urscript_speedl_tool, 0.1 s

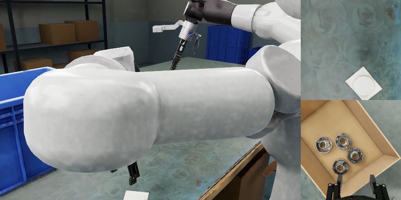R 102 262 1169, -34 94 3, 9 0 100, 55. L -70 402 576, 1 100 0, 70 -1 -71, 69. Camera 479, 0 33 94, 100 0 0

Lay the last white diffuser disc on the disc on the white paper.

speedl(in_tool([0.000, 0.000, 0.000, 0.00, 0.00, 0.00]), a=5) # right
rq_move(50) # right
speedl(in_tool([0.001, 0.017, 0.015, -0.03, 0.01, 0.00]), a=5) # left
rq_move(0) # left
